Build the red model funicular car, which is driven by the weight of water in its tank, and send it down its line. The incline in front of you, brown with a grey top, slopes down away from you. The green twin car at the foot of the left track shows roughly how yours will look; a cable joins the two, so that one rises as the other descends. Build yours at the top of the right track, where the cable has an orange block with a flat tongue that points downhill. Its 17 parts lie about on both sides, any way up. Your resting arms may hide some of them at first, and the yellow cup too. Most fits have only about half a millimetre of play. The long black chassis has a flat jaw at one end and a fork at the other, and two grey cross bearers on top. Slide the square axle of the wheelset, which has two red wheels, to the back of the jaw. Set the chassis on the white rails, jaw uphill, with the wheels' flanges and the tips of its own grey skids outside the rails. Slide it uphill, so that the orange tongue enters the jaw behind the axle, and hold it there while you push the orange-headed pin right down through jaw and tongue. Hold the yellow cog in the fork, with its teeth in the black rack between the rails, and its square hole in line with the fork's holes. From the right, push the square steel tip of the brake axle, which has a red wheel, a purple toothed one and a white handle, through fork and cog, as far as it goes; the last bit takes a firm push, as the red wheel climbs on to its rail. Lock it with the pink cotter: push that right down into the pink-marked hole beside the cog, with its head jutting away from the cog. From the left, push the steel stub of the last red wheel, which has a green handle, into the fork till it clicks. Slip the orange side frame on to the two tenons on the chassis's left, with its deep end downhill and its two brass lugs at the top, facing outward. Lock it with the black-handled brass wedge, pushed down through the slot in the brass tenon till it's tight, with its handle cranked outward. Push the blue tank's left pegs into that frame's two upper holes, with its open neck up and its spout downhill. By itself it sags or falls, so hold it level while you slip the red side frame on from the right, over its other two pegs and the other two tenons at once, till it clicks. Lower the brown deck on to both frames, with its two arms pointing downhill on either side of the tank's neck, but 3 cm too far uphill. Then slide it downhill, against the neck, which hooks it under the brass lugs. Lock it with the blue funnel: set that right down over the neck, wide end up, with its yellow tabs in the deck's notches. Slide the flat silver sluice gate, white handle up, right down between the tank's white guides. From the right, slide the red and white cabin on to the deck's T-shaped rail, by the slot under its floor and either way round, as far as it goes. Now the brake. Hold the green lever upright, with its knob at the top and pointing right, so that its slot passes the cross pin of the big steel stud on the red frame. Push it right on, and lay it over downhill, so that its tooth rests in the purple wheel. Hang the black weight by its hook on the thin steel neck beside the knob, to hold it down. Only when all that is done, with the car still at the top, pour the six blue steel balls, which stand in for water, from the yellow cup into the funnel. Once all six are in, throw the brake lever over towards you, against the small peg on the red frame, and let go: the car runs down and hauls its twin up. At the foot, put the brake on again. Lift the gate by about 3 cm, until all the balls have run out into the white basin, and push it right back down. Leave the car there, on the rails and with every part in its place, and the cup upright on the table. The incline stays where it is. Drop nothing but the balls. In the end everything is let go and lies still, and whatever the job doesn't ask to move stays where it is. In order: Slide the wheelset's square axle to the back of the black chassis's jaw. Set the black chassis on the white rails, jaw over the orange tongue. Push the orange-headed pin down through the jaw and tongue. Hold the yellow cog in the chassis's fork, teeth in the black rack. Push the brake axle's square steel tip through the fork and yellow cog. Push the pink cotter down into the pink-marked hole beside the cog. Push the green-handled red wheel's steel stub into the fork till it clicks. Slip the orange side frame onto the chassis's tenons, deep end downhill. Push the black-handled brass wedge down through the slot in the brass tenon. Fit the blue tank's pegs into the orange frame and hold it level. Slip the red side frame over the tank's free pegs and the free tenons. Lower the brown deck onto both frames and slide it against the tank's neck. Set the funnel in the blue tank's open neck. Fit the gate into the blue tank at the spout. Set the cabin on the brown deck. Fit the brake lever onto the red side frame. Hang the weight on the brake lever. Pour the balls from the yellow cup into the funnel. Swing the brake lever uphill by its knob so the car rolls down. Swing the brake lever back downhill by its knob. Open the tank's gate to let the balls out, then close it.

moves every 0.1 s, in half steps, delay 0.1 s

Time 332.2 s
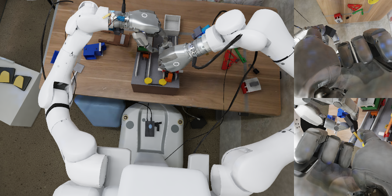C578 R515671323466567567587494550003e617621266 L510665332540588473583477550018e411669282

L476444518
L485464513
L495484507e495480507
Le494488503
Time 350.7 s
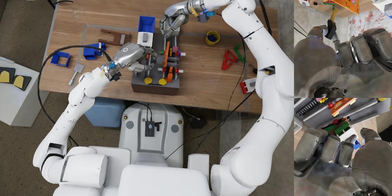C578 R518684354477582447530454416014e600639283 L507683323571571501523476594008e400692226

R493500509528486477500 L511516511465488491495
R493502511528484477500e496462502 L511516513465488491495
R493502511528484475500e494460503 L513516513467488491495
R497504510528486473500 L514516517467488491495
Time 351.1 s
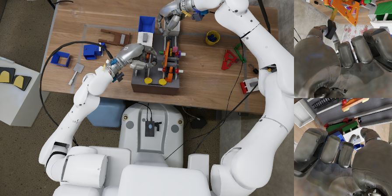C578 R517685357495593463531466411014e599633283 L508687326575565491513499599008e404695228

R495502509526488475500 L516516519467488491495
R493504509526488475500 L518518522467488489495
R493504509526488475500 L520518524467488489495
R493504507522488478500 L523522534471492493495
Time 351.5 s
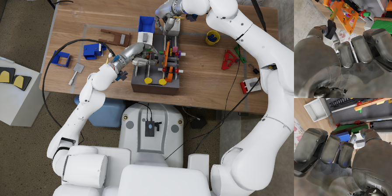C578 R516686360515597481534477409014e598629284 L510692331581557483504523597008e409699234

R494502505516490482500 L526520538481494494495
R496502504513494487500 L523516534487496495495
R498500504511496489500 L521516526488496497495e517502533
R498500500507496493500e498482500 L514510517492498499495
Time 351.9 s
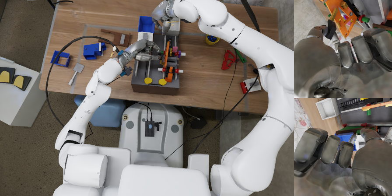C578 R516686361526596493536484408014e597626285 L514696337584551480500536593008e415701241

R498500500507496493500e496482500 L511510511
R500500504507496491500 L509514507
R500500504507496491500 L509516505
R498502502507496493500 L509514505
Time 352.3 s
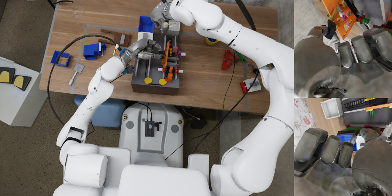C578 R515686362531595499538487408014e596624285 L516698339584550479500538592008e416701243

R498502502507498493500 L509514505
R498502502507498493500 L509514505
R498500502507496491500 L509514505
R500500500504498496500 L506508503
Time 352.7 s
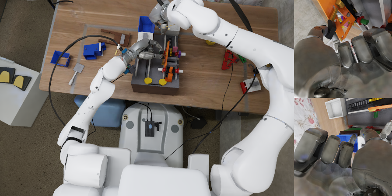C578 R515687362536593504539490408014e595623285 L517701340584550479500538592008e417702244

L502504502
hold
hold
hold
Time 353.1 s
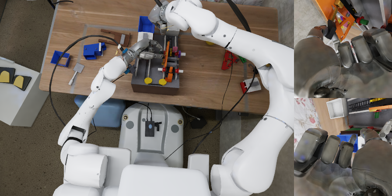C578 R515687362537593506539490409014e595623285 L517701341584550479500538592008e417702244

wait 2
L502500500500502498495
L502502498502504496495
L502506498502504496495
L500510496500504496495
L499514494
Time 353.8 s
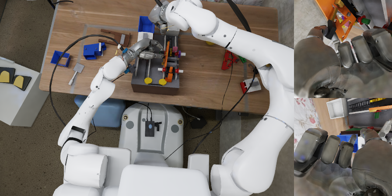C578 R515687362537593506539490409014e595623285 L518701341584549478503537593008e417702243

L499516494
L499514494
L500508496
L500504498
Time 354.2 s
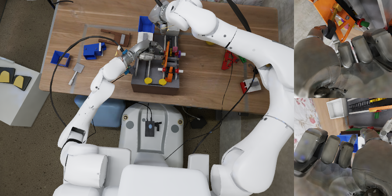C578 R515687362537593506539490409014e595623285 L518703340585548477504537593008e417702241

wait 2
L501510494
L501518492
L501522490500502500495
L501522490
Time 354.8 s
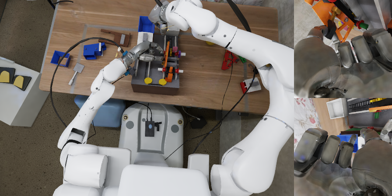C578 R515687362537593506539490409014e595623285 L518705339585548477504537593008e417703240

L501518492
L501516492
L501514492
L501516492
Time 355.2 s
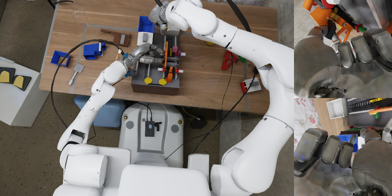C578 R515687362537593506539490409014e595623285 L518708338585548477505537593008e417703238

L501518490496502500495
L501520490
L501518492
L501516492
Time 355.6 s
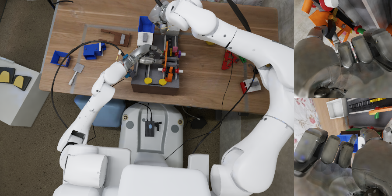C578 R515687362537593506539490409014e595623285 L518709338585548477505536593008e417703237

L501516492494502503495
L501516492494502503495
L501516492
L501516492
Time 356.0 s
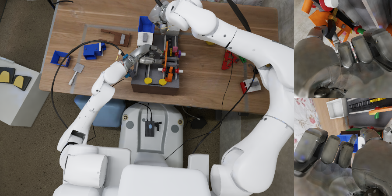C578 R515687362537593506539490409014e595623285 L518709338585548477505537593008e417703238

L501516492
L501514492
L501514492
L501514492
L501514492
L501514492
L501514492
L501514492
L501510494
L500506496498502500495
L500502498
L498500500500502500495
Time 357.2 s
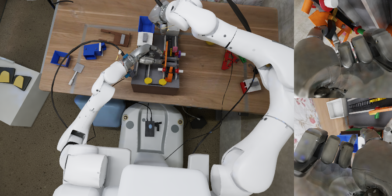C578 R515687362537593506539490409014e595623285 L518709338585548476505537593008e417703238

hold
hold
hold
hold
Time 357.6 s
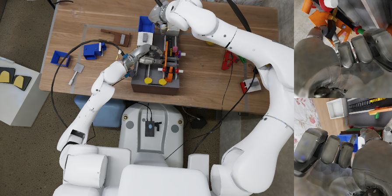C578 R515687362537593506539490409014e595623285 L518709338584548475506537593008e416703238

hold
hold
L500500500500500500516
L500500500500500500516
L500500500500500500510
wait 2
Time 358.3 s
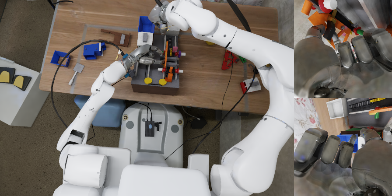C578 R515687362537593506539490409014e595623285 L518710337584548475506538592018e416703238

hold
hold
hold
hold
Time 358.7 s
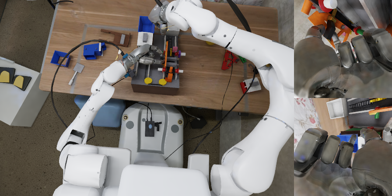C578 R515687362537593506539490409014e596623285 L518709337584548475506537593018e416703238

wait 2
R526514498502504500500 L484490505
R552528497502510502500 L469482509
R566542494502512502500 L455476514
R563544490502510502505 L461462512504500504508
R563544490502510502505 L471450509507502505508
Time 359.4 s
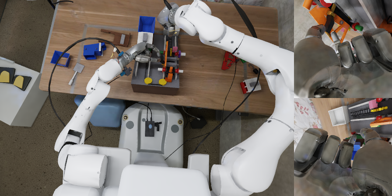C578 R527692362536593505532493406016e603626280 L512705339584548475506537593021e413701239

R564542492500512502500 L477440508509504505505
R563544490500512502500 L473456511515506509508
R564542492502512502500 L467474511519506514507
R565544490502512502500 L465488509520508516500
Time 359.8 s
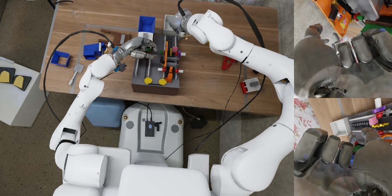C578 R540699361535594504524495403018e611630274 L507697340580555476508530595030e409697241

R563544490502510502506 L465494509520508516506
R563544490502510502506 L463498510520508516506
R564542492502512502500 L463502510520508516500
R566542492500512502500 L463508508518508516505
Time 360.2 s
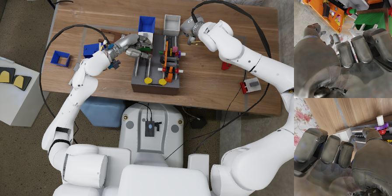C578 R551705361534594504517498402023e617633267 L502695341573565479511518598035e404694242

R565544490500512502500 L465510507517508514505
R565544490502512502500 L465510507517510514500
R563544490502512502505 L463512508518508516505
R563544490502510502505 L461512510518508516505
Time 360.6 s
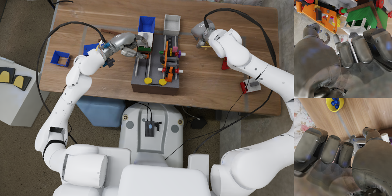C578 R565713360533594503509500400024e622636260 L496697342565574484517507598039e400690241

R566542492502510502500e519524464 L463510508518508516500
R565542490500512502500e517524466 L463512510520508516500
R564542492500512502500 L465512509520508516500
R566540496502512502500 L463514508517508514500
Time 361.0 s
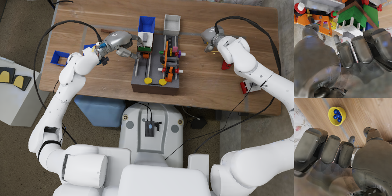C578 R577720358531595502501502400027e626640253 L489698343556582491523496597042e397686241

R542526496502508502500 L474508506511504509500
R544530494500508502506 L474508506511504509507
R552534495502510502506 L472510505515508513507
R570542491502514502500 L465512507518508516500
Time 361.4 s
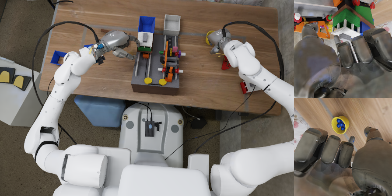C578 R587725358530595502495504400030e628642249 L485700344549587496528488595046e395684241

R569544489502512502500 L463514510518508516500
R570544491500512502500 L463512508517508514500
R570544491500512502500 L463514508517508514500
R568542492502512502505 L463514508520508516507
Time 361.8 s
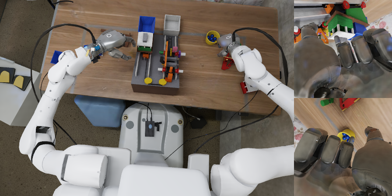C578 R600732357529596502486506401031e629643245 L478702345540591505536479591048e392681240

R569544489502512502505 L465514507520508516507
R569544489500514502500 L465512507517508514500
R569544489500514502500 L464514505517508514500
R570542491502512502500 L463514508518508516500
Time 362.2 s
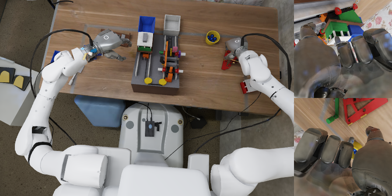C578 R613739357527596501477508403035e630645242 L472704346531594516544471585053e390678240

R571544489502512502500 L462514506518508516500e488480497
R571544487500512500500 L463514508517508514506
R569544489500512500500 L464516505517508514506
R566542492502512502500 L464516505517508514500
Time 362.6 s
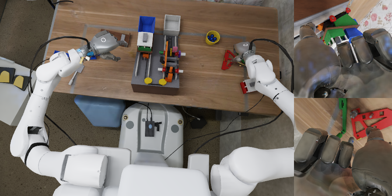C578 R627746355526597501469509405035e630647241 L466707347523594527552465578057e389675239

R540528494500508502500 L458516506522510518500
R515516493 L453518508526512522500
R496506498 L451520509526512522507
R496504500 L450520507526512522507
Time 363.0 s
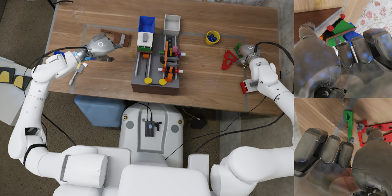C578 R634750355525597500464510407035e629648242 L458711349513590541563461567060e388674238

R496502500 L448522507526514522506
R496502500 L450522507526514520500
R496502500 L450522507526512520505
R498502500 L450522507526512520500
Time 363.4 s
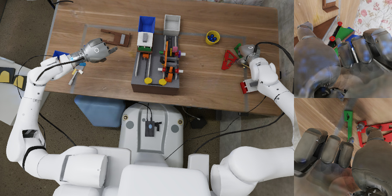C578 R634750355525597500464509407035e629648242 L449715350505582558575459552067e387673236

L450524507526512522506
L450526505526512522500
L452528504526512522506
L450532505524512522500
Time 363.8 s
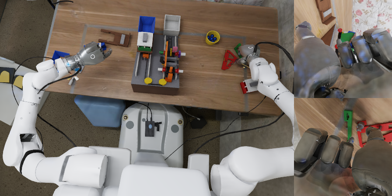C578 R634751355525597500465509407035e629648242 L438720352499567575587464534074e386672232

L450534505524512522506
L450534505526512522500
L452538503526512522505
L452540503524512520500
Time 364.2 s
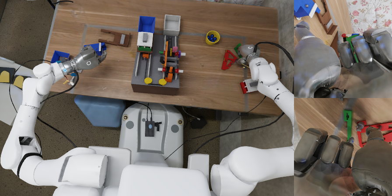C578 R634751355525597500465509407035e629648242 L430724354497552585594471521079e385671230

L450542503524512520505e498494502
L448542505526512522500e499494508
L448550505526512524500
L452552504522512520500
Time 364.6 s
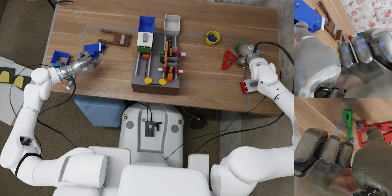C578 R634751355525597500465509407035e629648242 L421731355499534594598483507084e385671230

L469532507515506511500e504504520
L481526510509502505500e502498522
L486532505505502508500
L488536503503502506500
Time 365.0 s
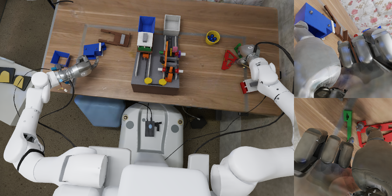C578 R634751355525597500465509407035e629648242 L415740355502525597600492501084e387674233

L492526505504500502500
L493518507e502498518
L494516505504500502500e498492520
L492518501503502506500
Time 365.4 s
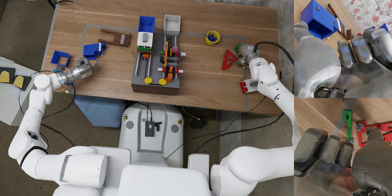C578 R634751355525597500465509407035e629648242 L415744356502523597600492500084e388676235

L492518501
L492514505502500502500
L494512505
L496506504e499494512
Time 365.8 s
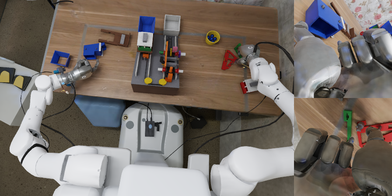C578 R634751355525597500465509407035e629648242 L413747356502522598600494499084e389676237

L498500504e495488511
L496500502
L496498502
L496498502
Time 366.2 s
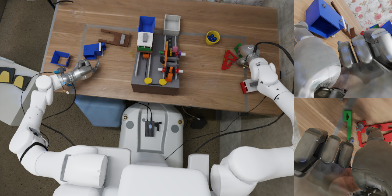C578 R634751355525597500465509407035e629648242 L414748356502522598600494499084e389676238

L496498502
L496498502
L496498502
L496498502
L496498502
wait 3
